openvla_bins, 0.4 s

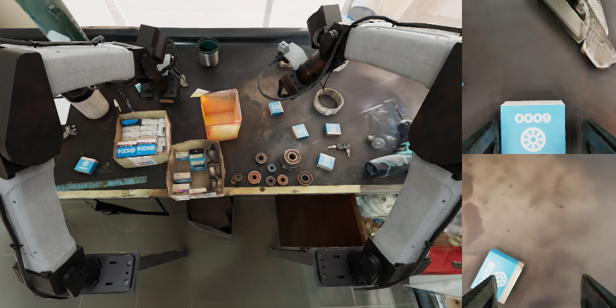R 175 -201 621, -27 8 96, 76 -59 26, 62. L -207 -195 660, -2 -1 100, 100 0 2, 63. Camera 548, 2 -41 -91

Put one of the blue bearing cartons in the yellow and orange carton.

128 131 126 128 104 75 161 128 128 128 128 128 128 161
